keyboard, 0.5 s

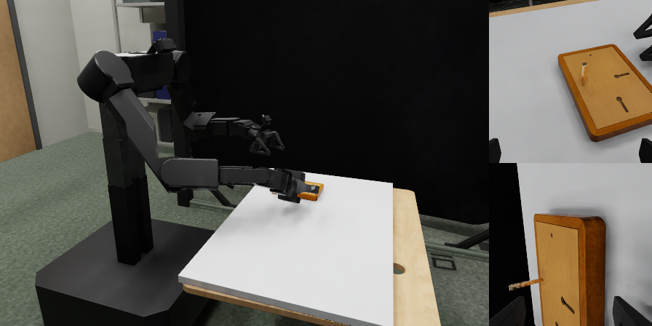R 194 532 1190, 53 48 70, -22 87 -44, 56. L 122 466 1427, 69 38 -62, -67 -1 -75, 89. Camera 581, 0 34 94, 100 0 0

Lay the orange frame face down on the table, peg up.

R> a14 r45 s27
